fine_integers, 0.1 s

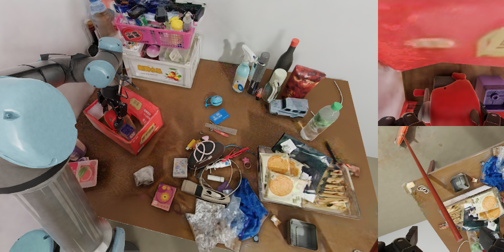R 372 -372 434, 47 -1 -88, 3 100 1, 87. L 434 549 84, -38 0 -92, 1 -100 0, 74. Camera 231 5 809, 42 30 -86, 58 -81 0
37162,-37201,43378,437,26561,7,8750,43443,54866,8444,30814,228,-6086,7425

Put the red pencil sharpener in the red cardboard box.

37162,-37200,43380,437,26560,7,8760,43347,54781,8157,30803,209,-6086,3448
